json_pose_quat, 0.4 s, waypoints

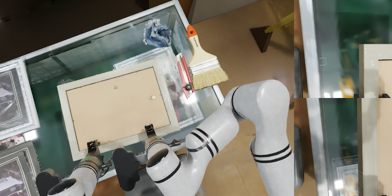R 264 -19 34, 23 -2 -97, 97 -8 23, 40. L 279 150 33, 24 -2 -97, 97 -8 24, 39. Camera 248 1 755, 18 -7 -98, -36 -93 0
{"right": {"position": [0.264, -0.019, 0.034], "rotation": [0.085, 0.730, 0.674, 0.080], "gripper": 0.040}, "left": {"position": [0.279, 0.150, 0.033], "rotation": [0.088, 0.732, 0.671, 0.081], "gripper": 0.039}}

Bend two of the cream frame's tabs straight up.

{"right": {"position": [0.265, -0.018, 0.033], "rotation": [0.046, 0.733, 0.678, 0.040], "gripper": 0.042}, "left": {"position": [0.279, 0.151, 0.032], "rotation": [0.047, 0.735, 0.675, 0.041], "gripper": 0.042}}
